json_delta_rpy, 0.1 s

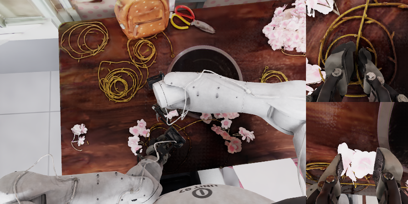R 346 -19 25, -9 -3 -100, 23 -97 1, 46. L 236 22 25, 49 -41 -77, -80 -57 -20, 4. Camera 227 73 930, 18 -3 -98, -16 -99 0

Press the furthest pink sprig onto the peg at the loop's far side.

{"right": {"position": {"x": 0.8, "y": -0.2, "z": 0.0}, "grip": 0.06}, "left": {"grip": 0.00}}
